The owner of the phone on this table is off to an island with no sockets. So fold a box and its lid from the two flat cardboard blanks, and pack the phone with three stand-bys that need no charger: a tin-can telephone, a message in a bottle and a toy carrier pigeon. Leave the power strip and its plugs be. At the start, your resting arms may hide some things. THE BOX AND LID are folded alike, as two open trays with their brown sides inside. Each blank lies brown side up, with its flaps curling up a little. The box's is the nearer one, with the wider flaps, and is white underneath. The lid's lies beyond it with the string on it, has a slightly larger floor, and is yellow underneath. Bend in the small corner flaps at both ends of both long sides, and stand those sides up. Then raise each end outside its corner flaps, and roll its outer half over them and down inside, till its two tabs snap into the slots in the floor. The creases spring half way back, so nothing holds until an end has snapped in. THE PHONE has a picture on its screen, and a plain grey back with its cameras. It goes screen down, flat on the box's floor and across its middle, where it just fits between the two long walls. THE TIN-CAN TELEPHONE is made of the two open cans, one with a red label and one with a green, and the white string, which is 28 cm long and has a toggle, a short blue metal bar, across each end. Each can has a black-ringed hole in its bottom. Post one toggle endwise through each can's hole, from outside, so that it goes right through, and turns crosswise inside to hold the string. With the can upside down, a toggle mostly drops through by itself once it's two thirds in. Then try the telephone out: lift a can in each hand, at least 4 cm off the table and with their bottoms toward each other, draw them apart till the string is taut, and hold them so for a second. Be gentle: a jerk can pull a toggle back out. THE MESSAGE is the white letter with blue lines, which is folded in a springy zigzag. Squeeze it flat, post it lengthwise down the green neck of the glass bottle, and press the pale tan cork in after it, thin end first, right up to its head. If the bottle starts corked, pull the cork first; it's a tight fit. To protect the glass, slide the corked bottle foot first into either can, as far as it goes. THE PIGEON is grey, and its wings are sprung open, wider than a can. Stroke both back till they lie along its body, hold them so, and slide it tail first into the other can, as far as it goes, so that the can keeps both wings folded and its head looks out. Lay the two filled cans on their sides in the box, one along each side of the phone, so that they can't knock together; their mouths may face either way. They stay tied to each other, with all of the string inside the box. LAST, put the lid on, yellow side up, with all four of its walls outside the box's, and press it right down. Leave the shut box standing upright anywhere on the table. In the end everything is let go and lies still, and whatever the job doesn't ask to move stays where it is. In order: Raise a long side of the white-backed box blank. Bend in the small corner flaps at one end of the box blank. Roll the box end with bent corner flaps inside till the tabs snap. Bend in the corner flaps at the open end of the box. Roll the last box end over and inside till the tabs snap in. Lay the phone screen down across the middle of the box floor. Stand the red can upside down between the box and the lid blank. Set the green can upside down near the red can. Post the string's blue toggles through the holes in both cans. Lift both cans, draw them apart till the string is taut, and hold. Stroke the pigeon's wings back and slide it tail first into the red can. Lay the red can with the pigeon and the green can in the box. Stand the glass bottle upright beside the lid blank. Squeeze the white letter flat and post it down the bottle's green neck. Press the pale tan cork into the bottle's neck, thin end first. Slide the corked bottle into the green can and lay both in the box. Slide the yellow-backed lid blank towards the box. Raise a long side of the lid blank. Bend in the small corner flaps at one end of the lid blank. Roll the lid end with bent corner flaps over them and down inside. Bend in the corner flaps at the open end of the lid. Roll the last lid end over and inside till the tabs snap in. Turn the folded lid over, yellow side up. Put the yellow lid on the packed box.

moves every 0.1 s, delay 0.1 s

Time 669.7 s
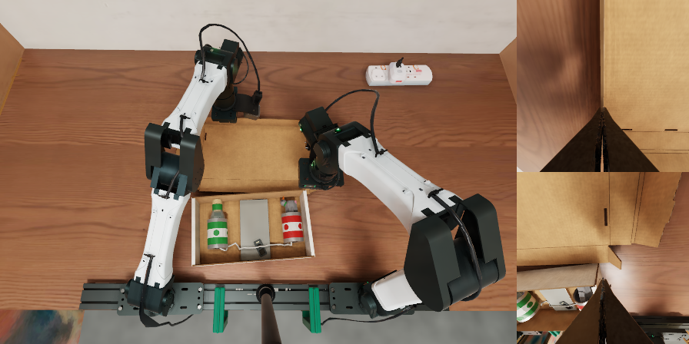C572 R536683303494600496600506499000 L478693357501600500498500400003

R503490509503500500500
R503490509503500500500
R503490509504500500500
R503490509504500500500
R503490509503500500500
R503490509503500500500
R503490509504500500500
R503490509504501500500
R503490509503501500500
R503490509503500500500
R503490509504500500500
R503490509504501500500
R503490509503501500500
R503490508503501500500
R503490509504500500500
R503490509504500500500
R503490509503501500500
R503490509503500500500
R503490509504500500500
R503490509504501500500
R503490509503501500500
R507488510511500500514 L501486500504499499498
R510485512520500500507 L503471500508499499498
R516484510525500499505 L503457499510498500498
R519485506525499497500 L505444502513499499498
R520489504524499496505 L510437504516499496498
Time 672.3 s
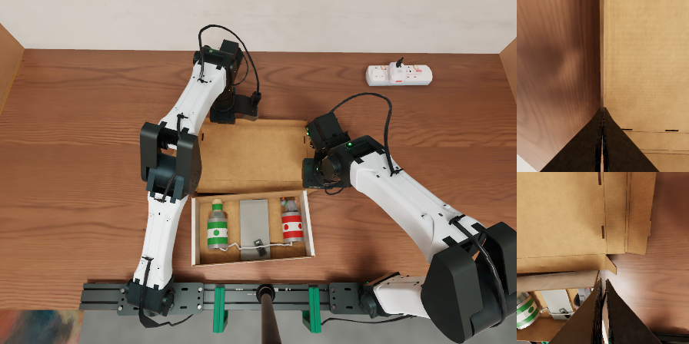C572 R537680306490598517600510500007 L476690355496600503499503400003

R520490504524500495500 L514433503516499493498
R520490503524500495506 L515434499516499492498
R519490503524499495500 L517438497515499492498
R519490503523499495506 L517442492514500492498
R518490503523499494500 L517444491514500491498
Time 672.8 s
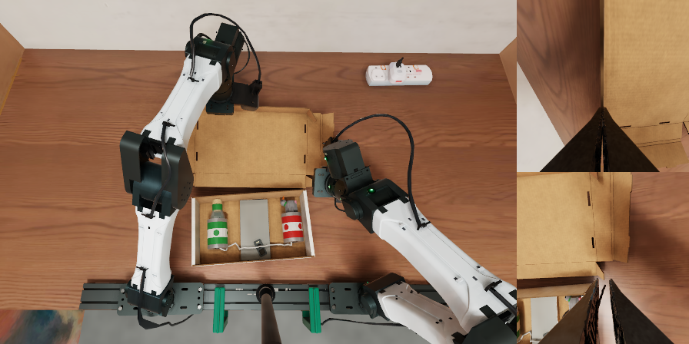C572 R542676308490586550599510504015 L476672356493598520500520402003

R518491503523500494506 L517446487514500491498
R518491502523500494500 L516446486514501491498
R514495500515500494500 L515457488510501491498
R514496500513500494500 L515461489510501491498
R512495502514500495500 L515465489509501491498
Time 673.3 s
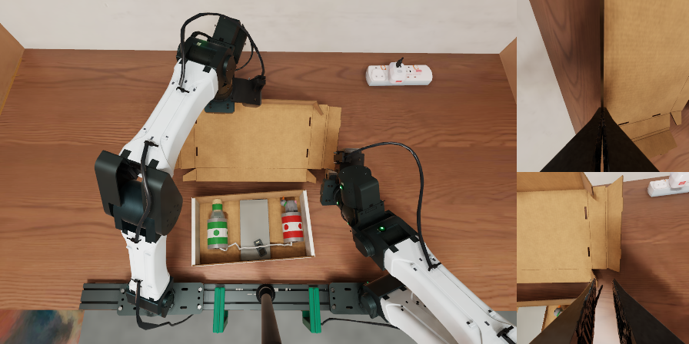C572 R547672310490565575599507508022 L477657352493593535500535406003

R513495501514501496500 L515465488509502492498
R512498500508501496500 L515468491508502491498
R511498500507501496508 L514469492507502491498
R510497502508501496508 L513472492506502491498
R511497502508502497500 L514473492506503491498
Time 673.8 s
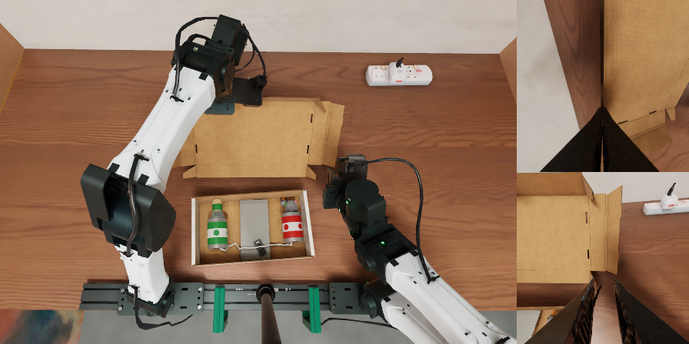C572 R548671310488554583599505511028 L477652350492591540500540408003

R511499501506502497500 L515472492506503491498
R511498501506503497500 L515472492507503491498
R511497501506503497500 L515472492507503491498
R511497501506503497500 L515473491506503491498
R510498501504502497500 L514476493505503491498
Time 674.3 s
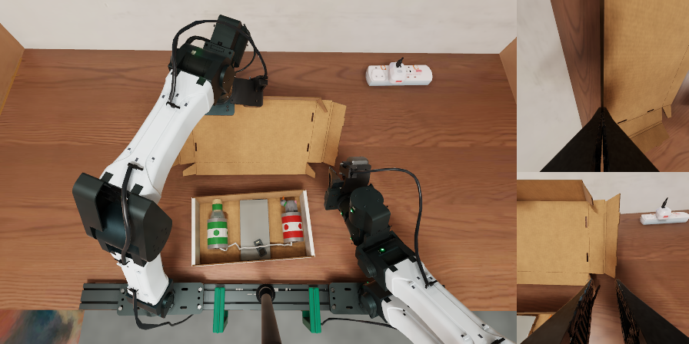C572 R549670310488545589599504511029 L478649348492589544500544410003

R509499502503502497500 L514479494504503491498
R508499502502502498500 L514481495504503491498
R506500501501502498500 L514482495503503491498
R506501501 L514482495503503491498
R506501501 L514482495503503491498
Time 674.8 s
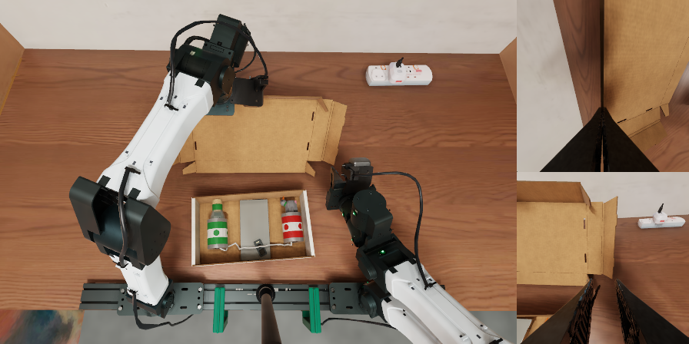C572 R550669311489543590599502511029 L477648348492589545500545411003

R506501501 L514482495503503491498
R506501501 L514482495503503491498
R506501501 L514483495503503491498
R506501501 L512488497502502492498
R504501500 L509496498500502494498
R503501500 L507501499499502496498
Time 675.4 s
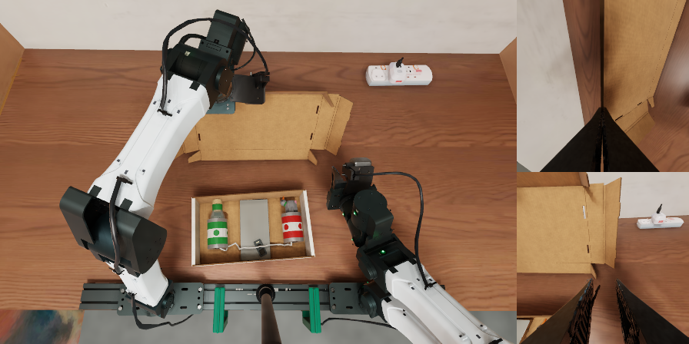C572 R551669311490543590599502511029 L479643347496587548501549413003

R503500500 L507502499499502496498
R503500500 L507502500499502496498
R503500500 L506502499499502497498
R503500500 L506502499499502497498
R503500500 L506502499499502497498
R503500500 L506502499499502497498
L506502499499502497498
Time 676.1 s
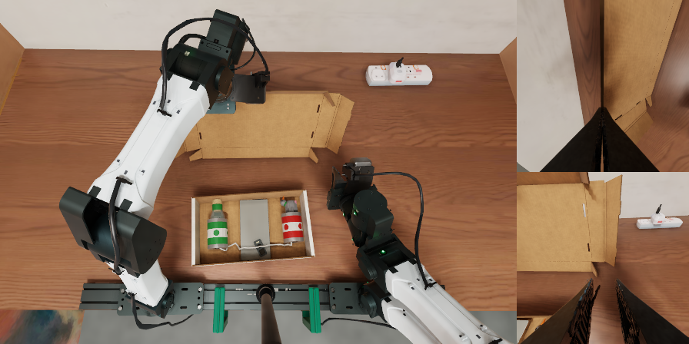C572 R551669311490543590599501510029 L479643347496587549501549413003

L506502499499502497498
L505502499499501497498
L504502499
L502501499
hold
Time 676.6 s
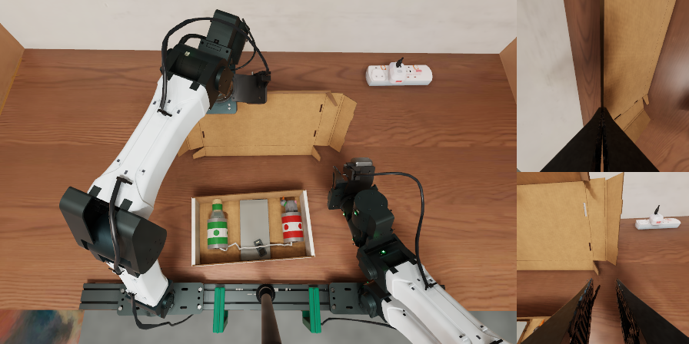C572 R551669311491543590600501510029 L480643347499588548502548412003

hold
hold
hold
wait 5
R500501502 L500509493506500500498
R500502504 L500518485513500501498
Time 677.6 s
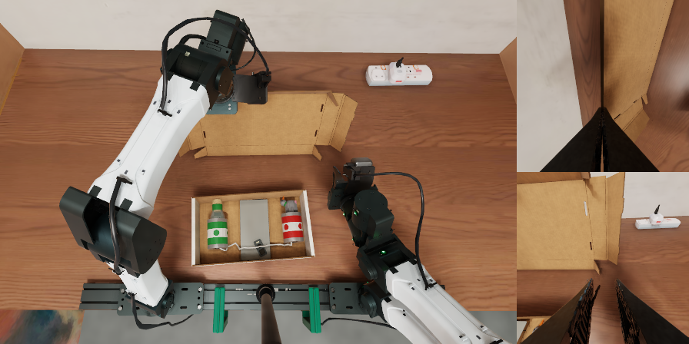C572 R552669311491543590600501509029 L481644348500586551502551414003

R500503505501499500500 L499526477515500502498
R499502506 L500535475513501504498
R497503505 L498547482511501506498
R496504505500496500500 L496558486508502509498
R496503506501496501500 L495566487507502511498
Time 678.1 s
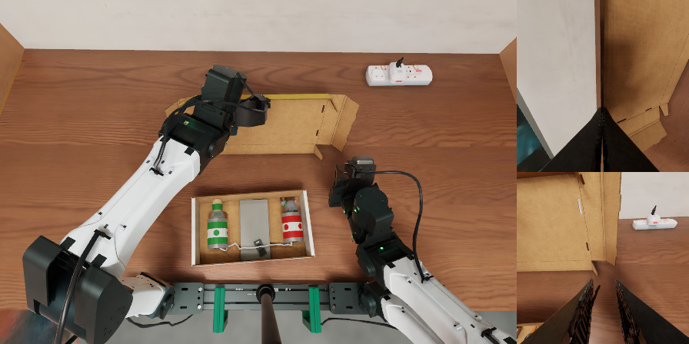C572 R553670313493542591600500507029 L481644344500559581502581441003

R495503506501496501500 L494571486506502512498
R494503503500496501500 L493568484497501512498
R494503503500496501500 L492572483494501513498
R494501502500496501500 L492570484489501513498
R494502501500496501500 L492570485485501513498
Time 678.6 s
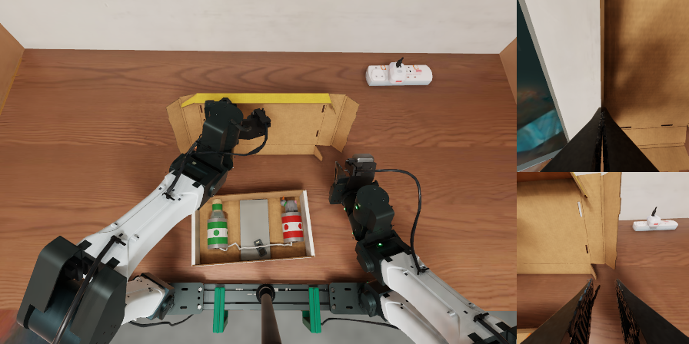C572 R554671314493541591600500508029 L481646345500536593501593464003

R494501502500496501500 L492574486487501514498
R494502503500496501500 L492571488493501515498
R494501502500496501500 L494556491494502515498
R494500502501496501500 L493556491492501516498
R494499503501496501500 L493557491493501516498
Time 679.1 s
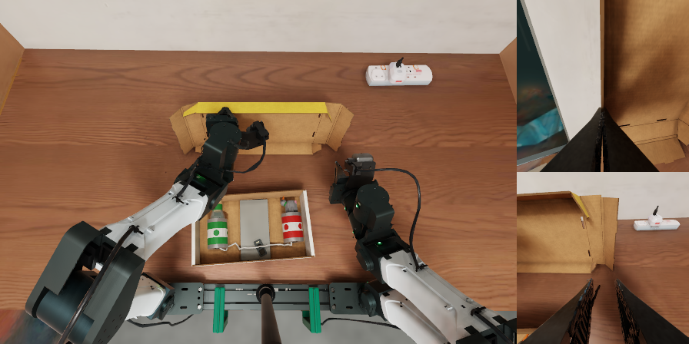C572 R554671315492541591600500509029 L481653343500530595500595470003

R494501503501497501500 L493561490493502518498
R494501502500497501500 L493562490492502518498
R495501502500497501500 L493563490492501519498
R495501502500497501500 L492564490491501519498
R495501502500496501500 L492563489487501519498
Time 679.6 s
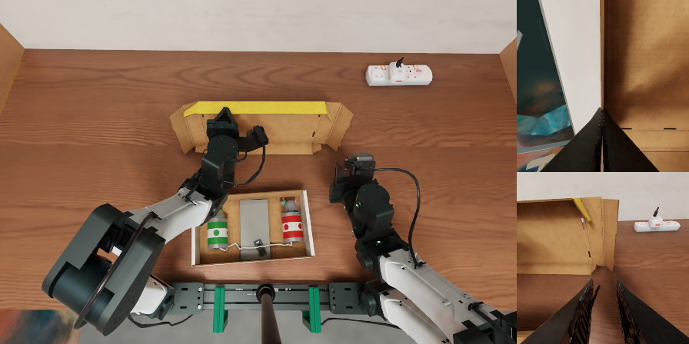C572 R554672316492540591600500509030 L481654344500515599500599485003

R494500502500496501500 L493562489484501519498
R494500501501496501500 L493562489483500519498
R493499501501497502500 L492562489483500519498
R494500501500497501500 L493562489483501519498
R494501501500497501500 L493562489483501519498
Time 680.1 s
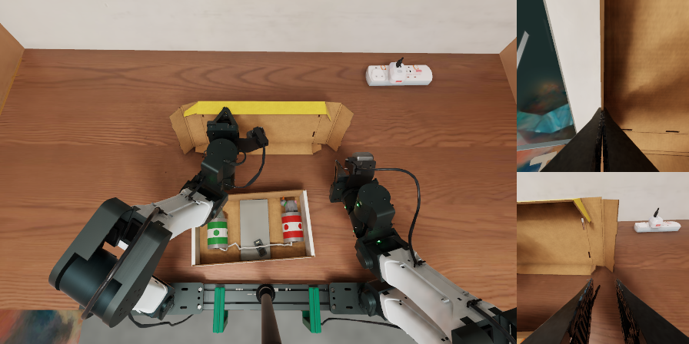C572 R554672316491540591600500510030 L481654344500514599500599486003

R494501501500497501500 L493562489483501519498
R494500500500497501500 L493562489482501519498
R494499500500497501500 L493562489482501519498
R494499501500497501500 L493561489483501519498
R494499501500497502500 L493562489483500519498
R494499501500497502500 L492562489482500519498
R494499501500497501500 L493562489482500519498
R494499501500497501500 L493562489482501519498
R494499501500497501500 L493562489483501519498
R494499501500497501500 L493562489482501519498
R494499501500497501500 L493562489482501519498
R495499501 L493561489482501519498
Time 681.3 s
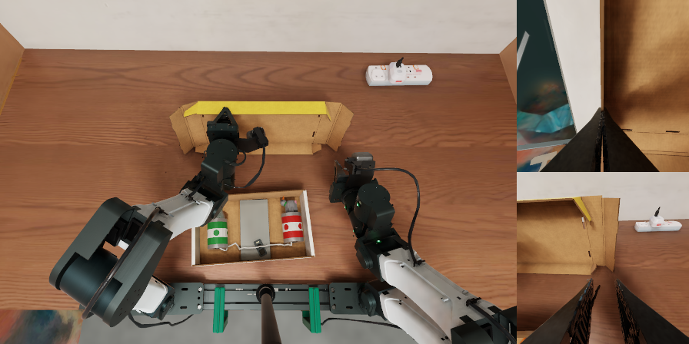C572 R553672316490540591599500511030 L481654344500513599500599487003

R496499501 L493561489483501519498
R497499501 L493561489483500519498
R498499501 L493562489482500519498
R498499501 L493562489482501519498
R499499501 L493561489482501519498
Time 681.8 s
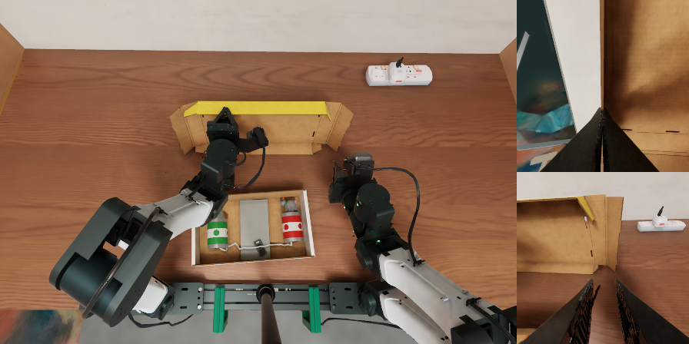C572 R553672316489540591599500512030 L481654344500513599500599487003

R499498501 L493561489482501519498
R499498501 L493562489482501519498
R499498501 L493561486483501519498
R499498501 L493561483483500519498
R499498501 L493560480484500519498
R499498501 L493560480483501519498
R500498501 L493561482483501519498
R500498501 L493561485483501519498
R500498501 L493561487483500519498
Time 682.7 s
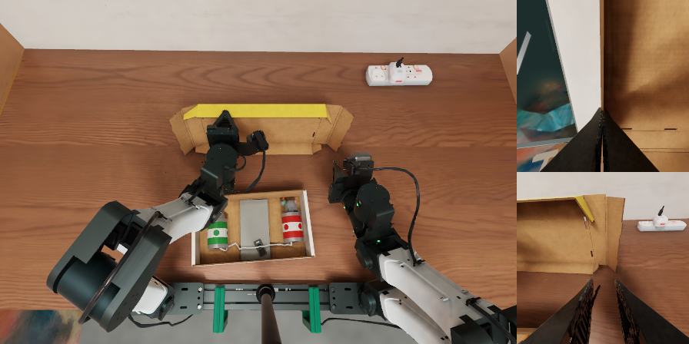C572 R552672316488540591599500512030 L481654341500512599500599488003

R500498501 L493561488482500519498
R500498501 L493561488482501519498
R499498501 L493561488482501519498
R499498501 L493561488482501519498
R500498501 L493561488482501519498
R500498501 L493561488482501519498
R500498501 L493561488482500519498
R500498501 L492561488482500519498
R500498501 L493561488482501519498
R500498501 L493561488482501519498
R500498501 L493561488482501519498
R499498501 L493561488482501519498
R499498501 L493561488482501519498
R500498501 L493561488482500519498
R500498501 L492561488483500519498
R500498501 L492561488482500519498
R500498501 L493561488482501519498
R500498501 L493561488482501519498
R500498501 L493561488482501519498
R500498501 L493561488482501519498
R499498501 L493561488482501519498
R499498501 L493561488482501519498
R510499512502494501500 L493561488482500519498
R520500523503489502500 L492561488482500519498
R520501526503484501500 L492561488482500519498
R512500527503478501492 L493561488482501519498
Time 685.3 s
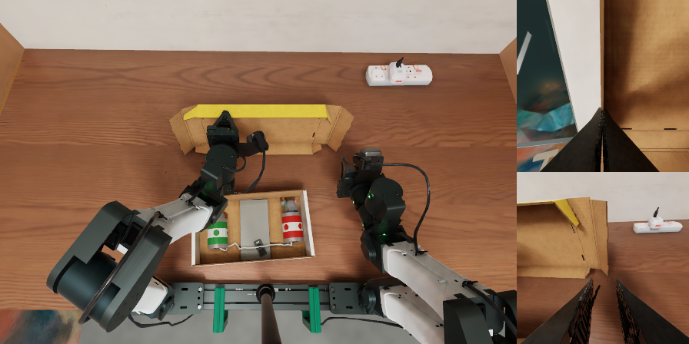C572 R561674321487539591599502514030 L481654341500512599500599488003

R509497529505475502492 L493561488482501519498
R508497528505475502500 L493561488482501519498
R500497531505479502500 L493561488482501519498
R493496535505485501500 L493561488482501519498
R492497534504490501500 L493561488482501519498
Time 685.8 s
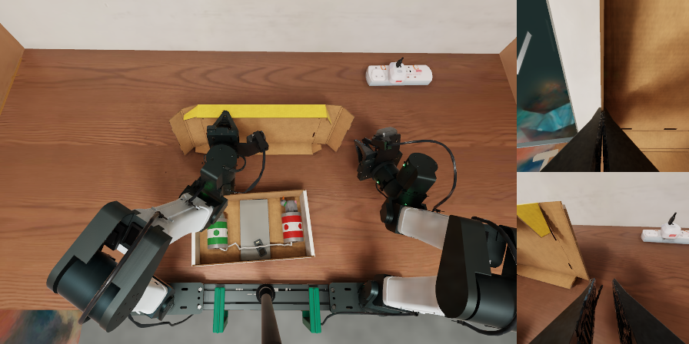C572 R567674334468536588594504533022 L481654341500512599500599488003

R490499532502492501500 L493561488483500519498
R486500531501492501500 L492561488483500519498
R476501519501487501500 L493561488482500519498
R467502505500482501500 L493561488482501519498
R472502493499477502507 L493561488482501519498
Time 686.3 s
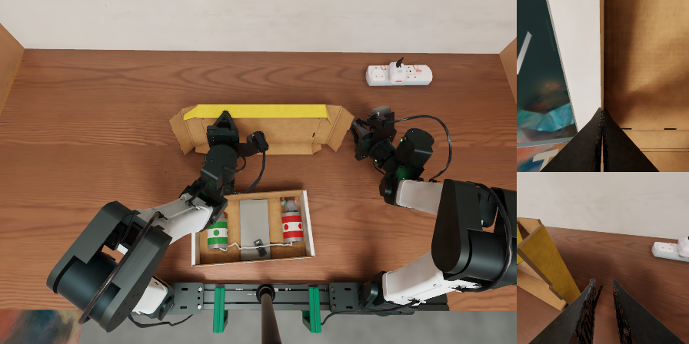C572 R563674346456534583589505545022 L481654341500512599500599488003

R479500489500474502507 L493561488482501519498
R485497487502471503510 L493561488482501519498
R488496485503470503507 L493561488482501519498
R487495483505469503511 L493561488482501519498
R485493482506469503508 L493561488482500519498
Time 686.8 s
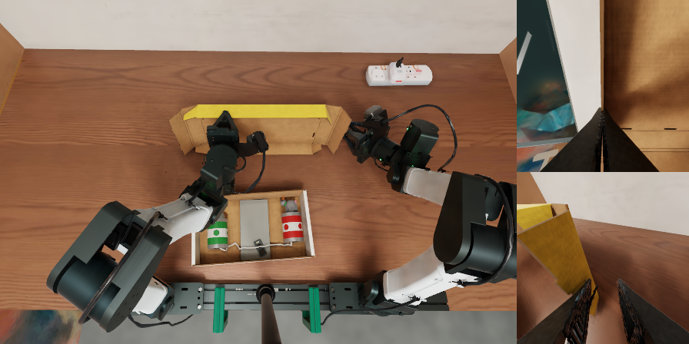C572 R558676342432536564572512569039 L481654341500512599500599488003

R480492482508475503511 L492561488482500519498
R477490484510481502507 L493560488482500519498
R474493488507482503500 L493561488482501519498
R470495491504481504500 L493561489482501519498
R468494497505487503500 L493561489482501519498
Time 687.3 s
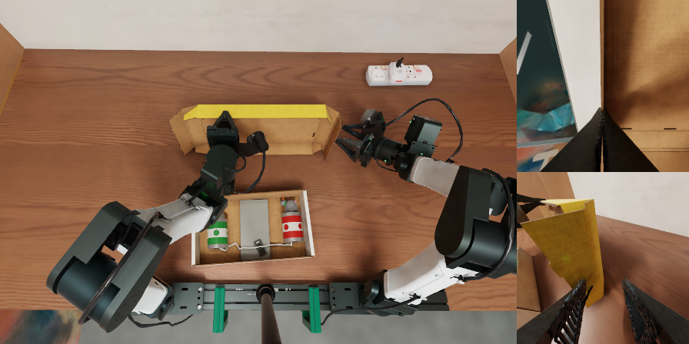C572 R554675337420533549555512582049 L481654341500512599500599488003

R468495499505495502500 L493561489482501519498
R471498496501507502491 L493561489483501519498
R474504491494517503491 L493560489483501519498
R482505494490525502491 L494561489482501519498
R489505499488529503500 L494561489482501519498
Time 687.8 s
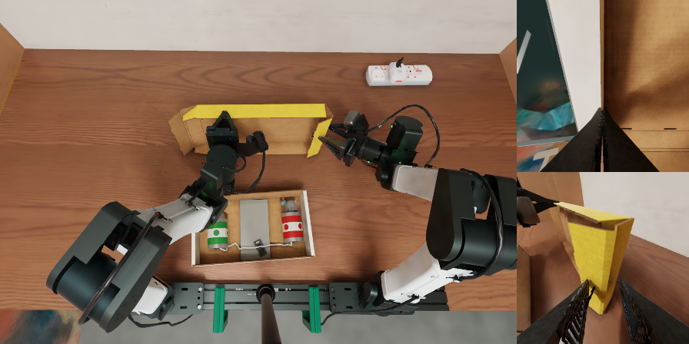C572 R541672337421527555557499582039 L480654341499512599500599488003

R495505502489531503495 L494561489482501519498
R494506502491531503500 L494560489482502519498
R496506503493530502500 L494560489482502519498
R497506503494530502500 L495560489482502519498
R499506504494530501500 L495560489482502519498
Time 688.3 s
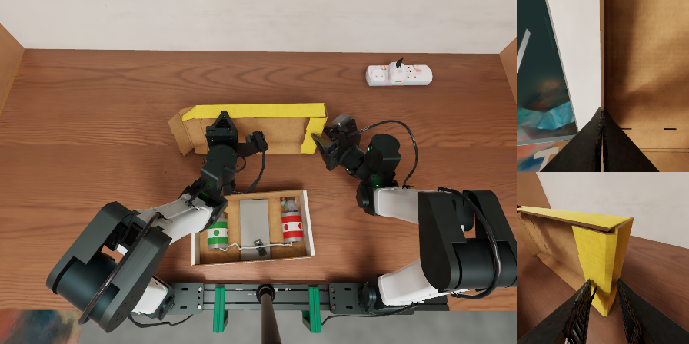C572 R538672338445531578582501557035 L480654341498512599500599488003

R502506505495531501500 L496560489482503519498
R504506505496531501500 L497560489482503519498
R506506505497532501500 L498560489482504519498
R507505506498529501494 L498560489482504519498
R508505508499526501494 L498560489482504519498
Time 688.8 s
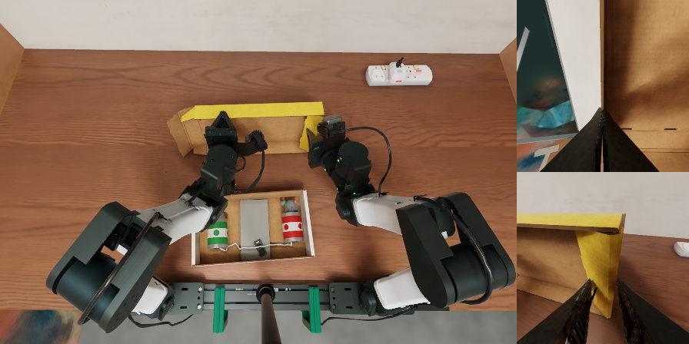C572 R537673340475534591597500526032 L479654341497512599500599488003

R508505510499524501500 L498560489482504519498
R507504508499517501500 L498560489482504519498
R507503506499512501500 L498560489482504519498
R508502504500509501485 L498560489482504519498
R510502504500508500485 L498560489482504519498
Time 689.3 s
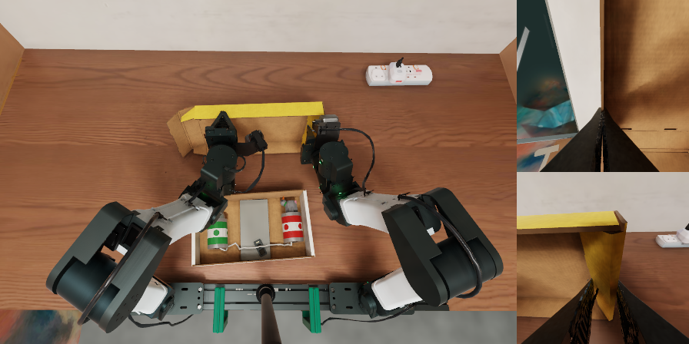C572 R538674342491534594600500510022 L479654341497512599500599488003

R509502503500507501478 L498560489482504519498
R507502503500506501485 L498560489482504519498
R505502502500504500492 L498560489482504519498
R504502502500504500492 L498560489482504519498
R504502502500504500492 L498560489482504519498
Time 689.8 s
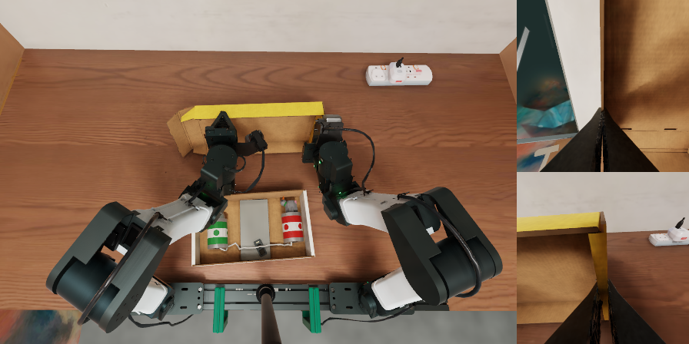C572 R540674342495534594600500506009 L479654341497512599500599488003

R504502502500504500492 L498560489482504519498
R504502502500504500492 L498560489482504519498
R504502502500504500492 L498560489482504519498
R504502502500503500492 L498560489482504519498
R504502502 L498560489482504519498
R504502502 L498560489482504519498
R503502502 L498560489482504519498
R503502502 L498560489482504519498
R503501502 L499550491485503516498
R502501502 L499540493488503512498
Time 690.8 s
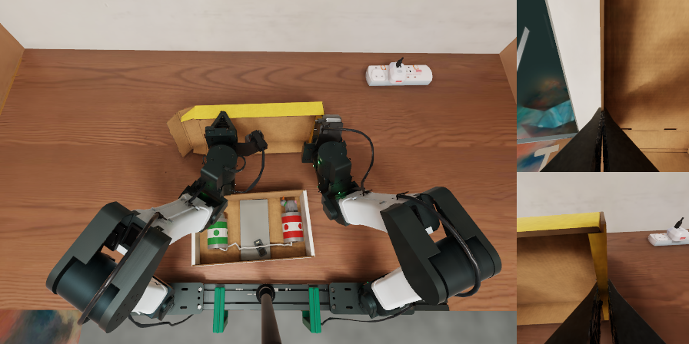C572 R540674342495534594600500505009 L479654341497512599500599488003

R501500501 L499532494490502510498
L499526496492501508498
R502500501 L500521497493501507498
R502500501500501500492 L500517497495501505498
R502499501 L500513498496500504498
R502500501 L500512498496500504498
L500509499497500503498
R501499501 L500507500497500502498
L500504500498500502498
L500503500
R501498500500500500492 L501504501
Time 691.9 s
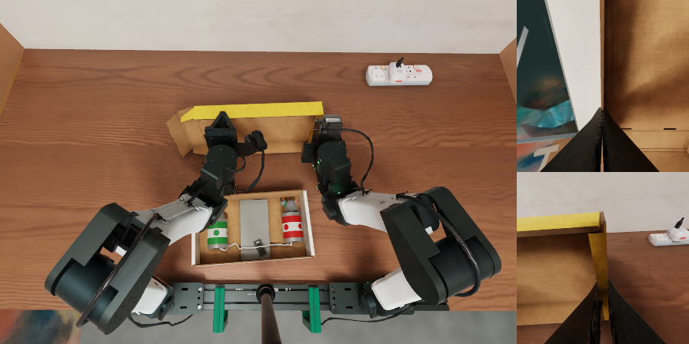C572 R540674342495534594600500505009 L479654341496513599500599487003

R500498500 L501504501
R500498500 L501504501499500502526
R500498500 L501504501499500502526
R500498500 L501504501499500502517
R500498499 L501504501
R500498499 L501504501
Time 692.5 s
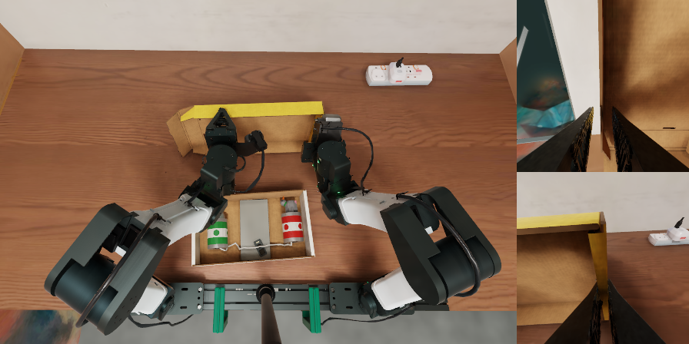C572 R540674342496534594600500505009 L479654341496513599500599487028

R500498499 L501504501
R500498499 L501504501
R500498499 L501504501
R500498499 L500504501
R500498499 L500504501
L500504501
L500504501
L500504501
L500503501
L500503501
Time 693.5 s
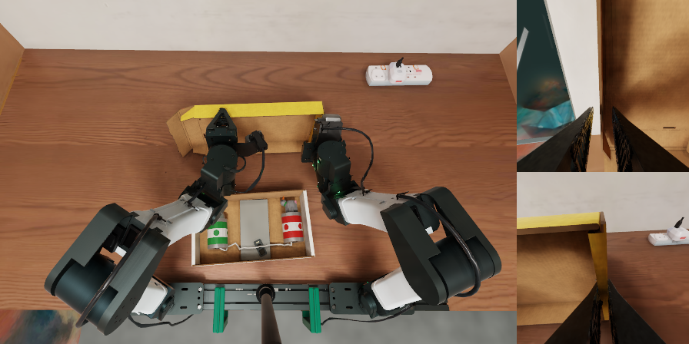C572 R540674342496534594600500505009 L479654341497513599499599487028

L500503501
L500502501
L500502501
L500502501
L500502501
L500502501
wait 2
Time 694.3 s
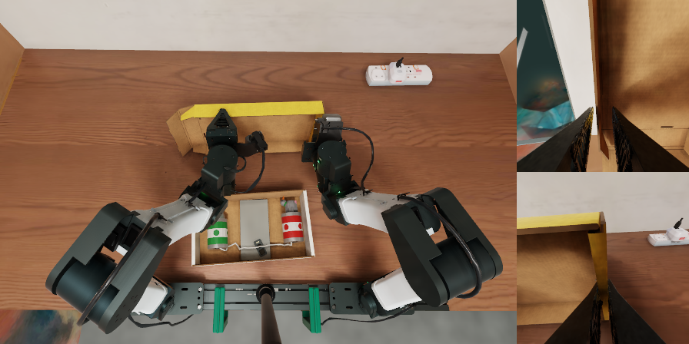C572 R540673342496534594600500505009 L479655341497513599499599487028

hold
R501501500 L499498486498499499500
L498497471497498498500
L496492466498497497500
L492492469495494493500
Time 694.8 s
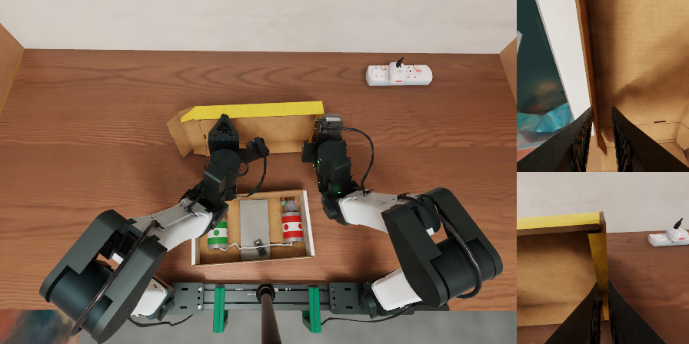C572 R540673342496534594600499505009 L481656334498518598496598482028

L486494474491491491500
R500500501492499500492 L484493479490488488500
R501500502484499500492 L486487485492487484500
R500498506480499499492 L489483493493486482500
R498498508480499499492 L492480496493486481500
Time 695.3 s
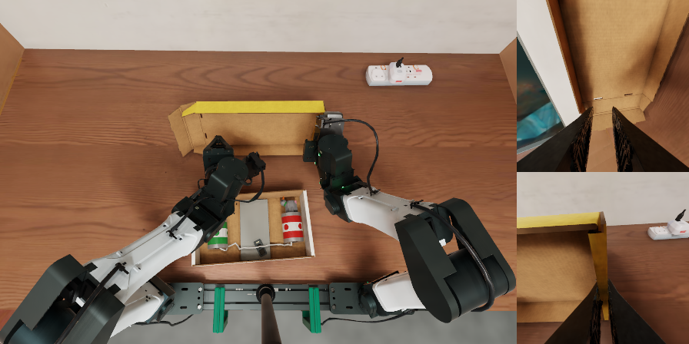C572 R541674342497549587600500503009 L476662324488543589500590457028

R496499508480498499492 L492480497493486481500
R496500507480497499492 L492482498493486481500
R496502507480497499492 L494485498493487480500
R495504508480497500492 L492488499492486481500
R495509510479498501492 L492491499491486481500
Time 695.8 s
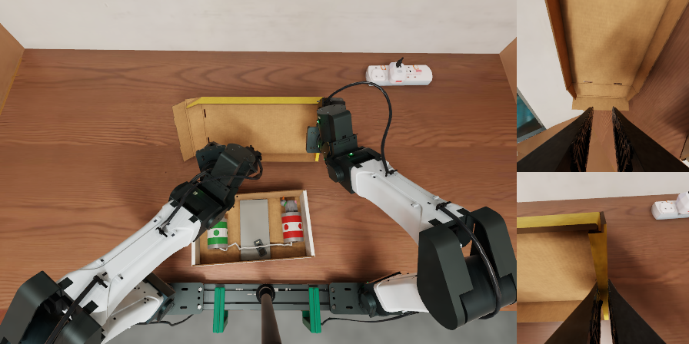C572 R542674342500572569600498502009 L473662320482561577515579441028

R495512509479498501492 L493495499490486482500
R495514508478498502492 L493501498488487483496
R495515506478498502492 L493506497487487484500
R495517506478499502492 L494508496486487485494
R495518505478499502492 L495508495486488485500
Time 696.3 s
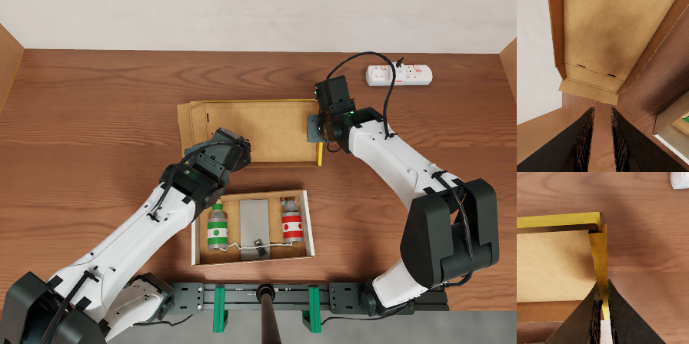C572 R543678342501592539600498502009 L468665316481580557536560429023

R495520504478499502492 L494510495487488486494
R495521503478499502492 L494512494486488486500
R495523502478499502492 L494514494485488486494
R496524501478499502492 L494515494485488486495
R496526498478499503492 L494515493485488487494
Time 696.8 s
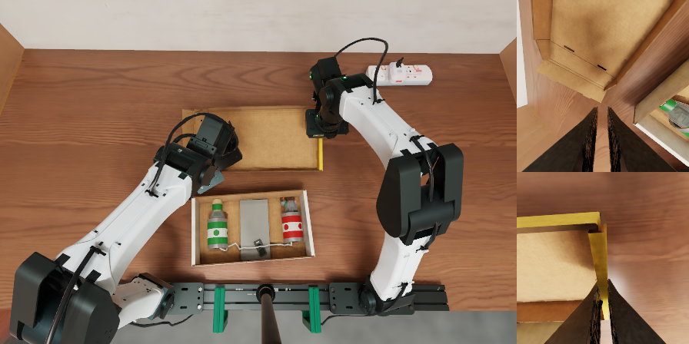C572 R543684340502600507600498502009 L464672312485593534553537423014

R497527496478499503492 L495516492485488487500
R497527495478499503492 L495515493486488488500
R496526495480499503492 L496513494487489489500
R496523497484499503492 L497509496490491490500
R498520498490499501492 L498506498493492492491
